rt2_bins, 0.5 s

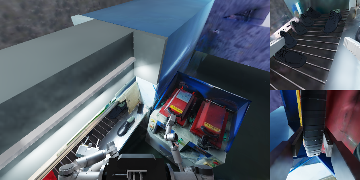R 578 -391 222, 89 -42 -21, -17 12 -98, 26. L 331 401 174, 94 -1 -35, -12 -95 -29, 92. Camera -52 8 1267, 68 0 -73, 0 -100 0

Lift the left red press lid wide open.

0 129 127 142 133 136 127 255 128 128 128 128 128 128 0
